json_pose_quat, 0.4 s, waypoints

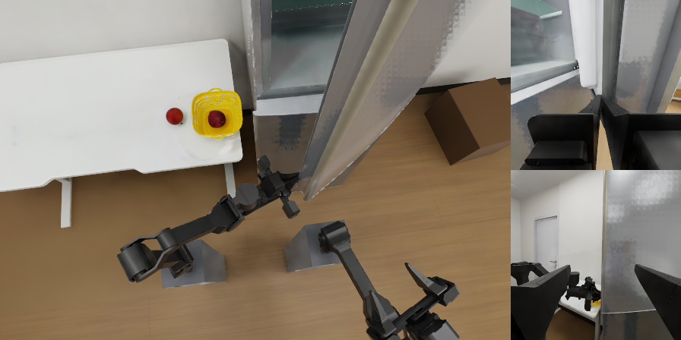R -124 -249 556, 85 45 28, 45 -89 5, 86. L 179 -148 341, 37 -93 -5, -93 -38 0, 0. Camera -85 14 1224, 32 -4 -95, -13 -99 0
{"right": {"position": [-0.124, -0.249, 0.556], "rotation": [0.169, -0.578, -0.160, -0.782], "gripper": 0.086}, "left": {"position": [0.179, -0.148, 0.341], "rotation": [0.386, 0.599, -0.404, 0.573], "gripper": 0.000}}

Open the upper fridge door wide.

{"right": {"rotation": [0.169, -0.577, -0.160, -0.783]}, "left": {"position": [0.156, -0.163, 0.343], "rotation": [0.396, 0.592, -0.416, 0.565]}}
